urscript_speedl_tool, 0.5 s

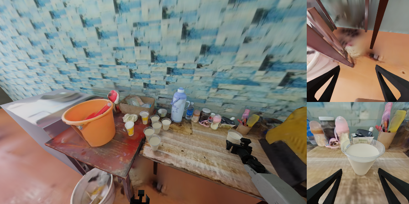R 636 608 437, 31 22 92, 95 -1 -31, 88. L -102 958 228, -10 61 79, 99 14 2, 90. Base. Camera 657, 0 48 88, 100 0 0

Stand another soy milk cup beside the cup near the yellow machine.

speedl(in_tool([0.000, -0.088, -0.066, 0.02, -0.01, 0.01]), a=5) # right
rq_move(0) # right
speedl(in_tool([0.000, 0.000, 0.000, 0.00, 0.00, 0.00]), a=5) # left
rq_move(1) # left
set_base([0.000, 0.000, 0.000])
